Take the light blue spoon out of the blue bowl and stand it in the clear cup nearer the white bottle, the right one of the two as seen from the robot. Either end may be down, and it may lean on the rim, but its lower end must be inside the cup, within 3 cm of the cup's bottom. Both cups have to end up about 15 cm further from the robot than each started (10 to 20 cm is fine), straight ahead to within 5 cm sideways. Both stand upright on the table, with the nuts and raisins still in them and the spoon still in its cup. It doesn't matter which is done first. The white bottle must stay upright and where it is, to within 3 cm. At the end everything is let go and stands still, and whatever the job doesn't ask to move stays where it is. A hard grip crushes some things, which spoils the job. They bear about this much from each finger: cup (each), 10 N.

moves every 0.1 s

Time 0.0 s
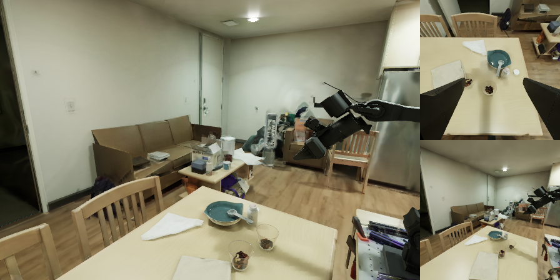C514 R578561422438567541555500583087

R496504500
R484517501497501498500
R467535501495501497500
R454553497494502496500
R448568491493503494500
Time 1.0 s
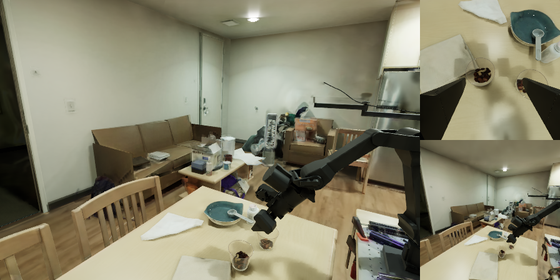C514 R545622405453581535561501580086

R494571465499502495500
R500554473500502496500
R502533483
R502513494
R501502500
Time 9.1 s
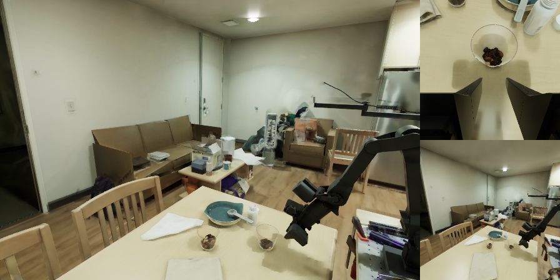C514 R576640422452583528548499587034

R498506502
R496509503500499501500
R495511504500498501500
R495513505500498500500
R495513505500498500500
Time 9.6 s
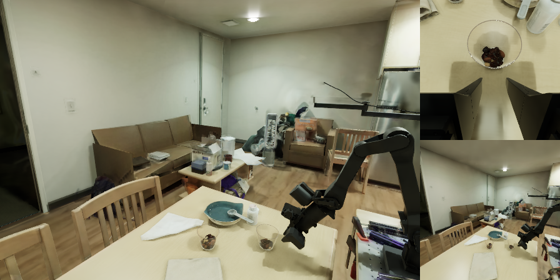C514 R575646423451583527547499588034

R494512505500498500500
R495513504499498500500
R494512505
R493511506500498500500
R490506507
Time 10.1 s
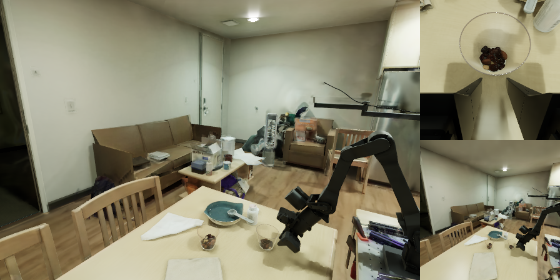C514 R571651425450583524544500590034

R488504507
R487501507
R487500506
R487500506
R486500507
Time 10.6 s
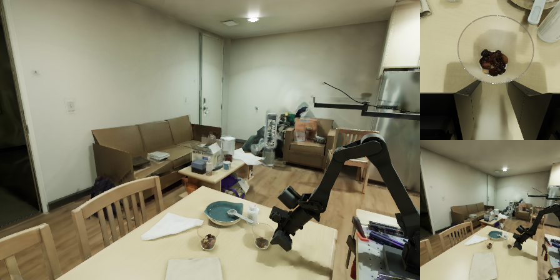C514 R565652428450583524543500590034

R487500507
R487499507
R488500507
R487500507
R487500507
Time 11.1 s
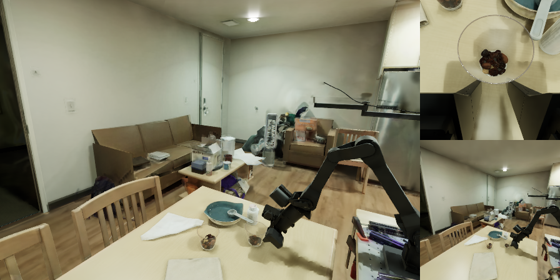C514 R559652431450583524543500590034

R487499507
R487500507
R486499507
R487500506
R487500506
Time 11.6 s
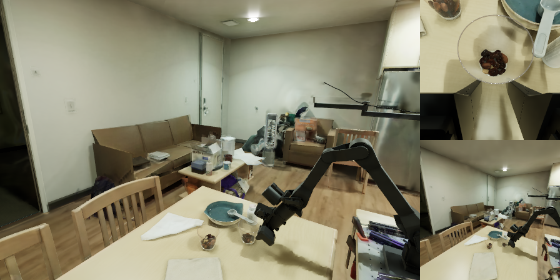C514 R552652435450583524543500590034

R487500507
R487499507
R487499507
R487500506
R487500507
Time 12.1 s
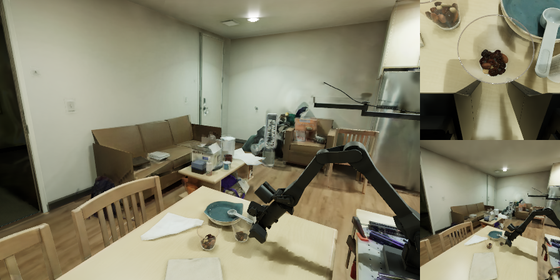C514 R546652437450583524543500590034

R488500508
R487500507
R487499507
R504483501500502501500
R522467495500505501500
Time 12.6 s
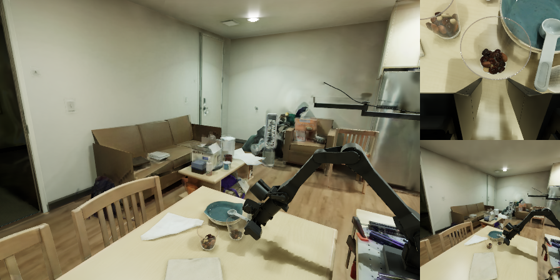C514 R542651439450583524544500590034

R527468499501511501500
R523477506501516501500
R519484511501519501500
R517485512502519502500
R517486513502519502500
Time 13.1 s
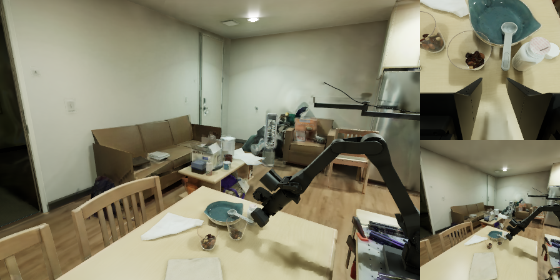C514 R554637443458581540568499574034

R518487512501518502500
R511492508501511501500
R504497503500504500500
hold
hold
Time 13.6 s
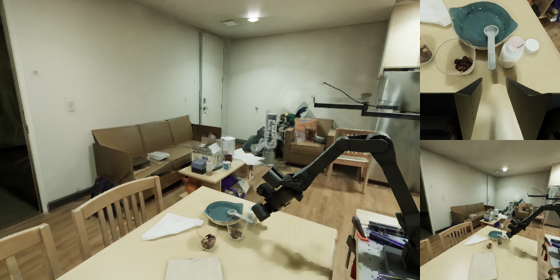C514 R557635446463580546577499564034

hold
hold
R498503502
R497504504
R495506506
R494508507
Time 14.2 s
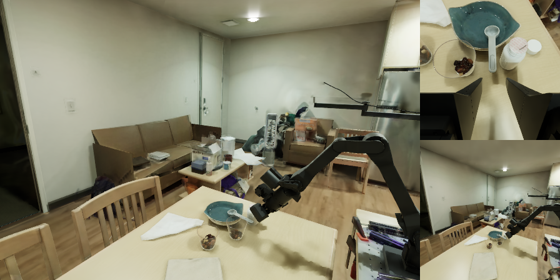C514 R556636447463580546577499564034

R493509508
R493509508
R493508508501500500500
R493509508
R494509508
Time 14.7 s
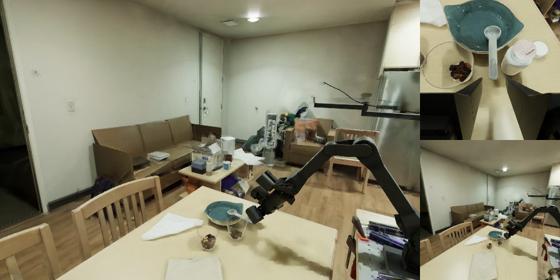C514 R553641451463580546577499564034

R494509508
R494510508
R494510507
R494511507
R493510506
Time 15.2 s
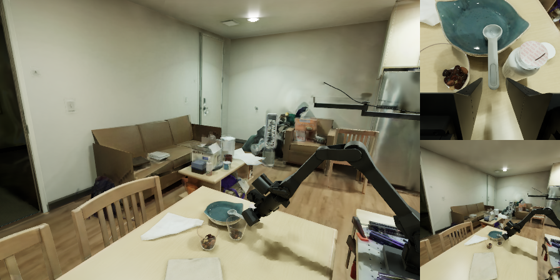C514 R550646455463580547577499564034

R495510507
R496509506
R496507505
R497505504
R498503502501499500495
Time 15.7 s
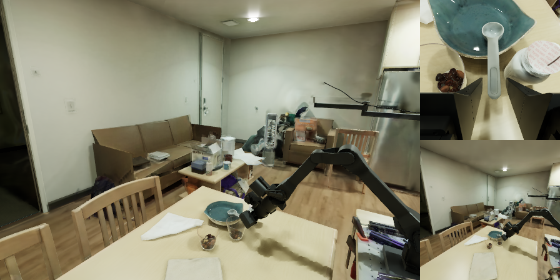C514 R548650457463580547577499564034

R499501501500499500495
R500501500500500500492
R500500500500500500492
R499499500500500501492
R500500500500500500493
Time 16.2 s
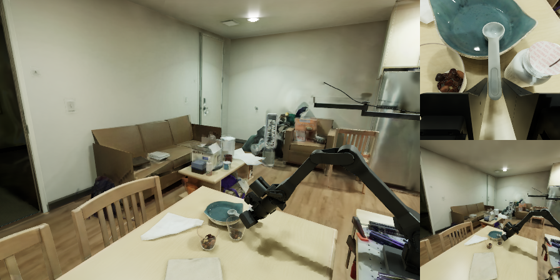C514 R548650457462580546576499565020

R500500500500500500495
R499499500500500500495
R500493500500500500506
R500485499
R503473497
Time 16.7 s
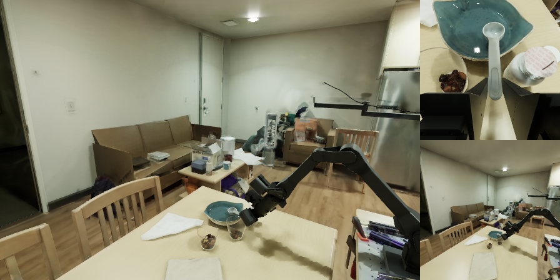C514 R548646457462580546576499565018

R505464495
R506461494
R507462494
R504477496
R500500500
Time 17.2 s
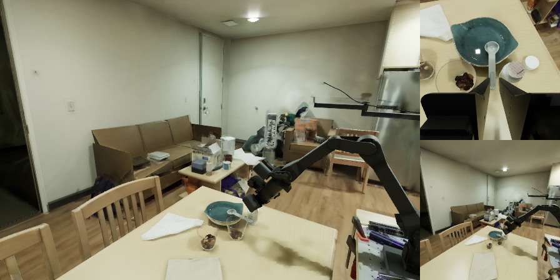C514 R550631455462580546576499565013

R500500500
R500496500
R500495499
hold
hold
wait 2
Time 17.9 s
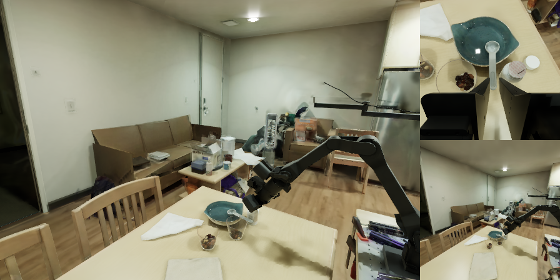C514 R549631455462580546576499565013

R501502501500500500517
R501506500500500500517
R501511500500500500506
R500513499
R500514500
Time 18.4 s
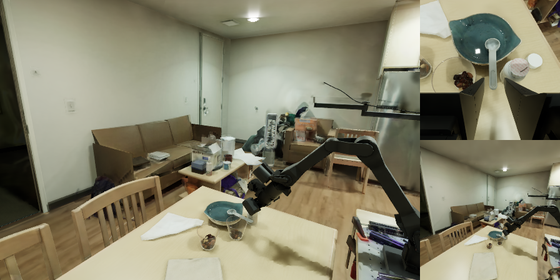C514 R550634454462580546576499565029

R501514500
R501514500
R500514500
R500508500
R500507500
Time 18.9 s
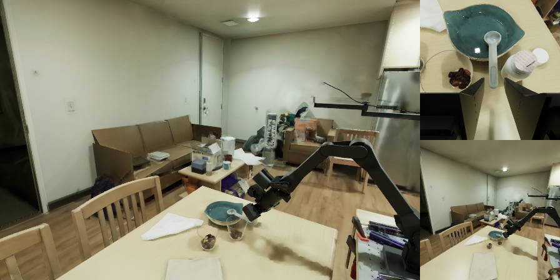C514 R550640454462580546576499565029

R500509500
R500509500
R499508501
R499507502
R499508502
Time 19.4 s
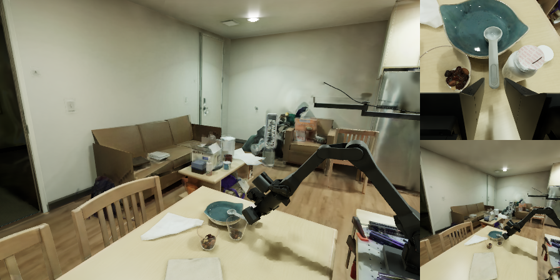C514 R550644454462580546576499565029

R499505502
R498505502
R497504502
R498504503
R497503503
